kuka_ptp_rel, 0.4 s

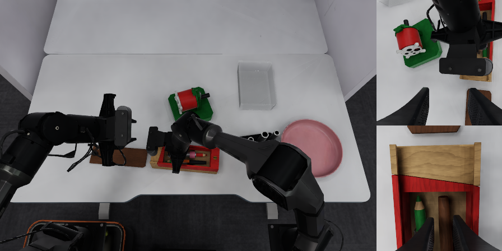R joints 51 122 -84 6 49 -39, 261 42 63, 0 18 -98, 100 -8 -1, 18. L joints -15 69 -58 -26 57 89, 253 143 271, 33 -48 -81, -92 1 -38, 37. Camera -4 -4 876, 41 0 -91, 0 -100 0

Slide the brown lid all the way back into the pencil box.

R: PTP_REL {A1 0.00, A2 -0.46, A3 -0.59, A4 -0.09, A5 1.05, A6 0.16}
R: GRIP(17.3)
L: PTP_REL {A1 4.70, A2 2.44, A3 3.69, A4 1.61, A5 -0.64, A6 4.65}
L: GRIP(38.2)
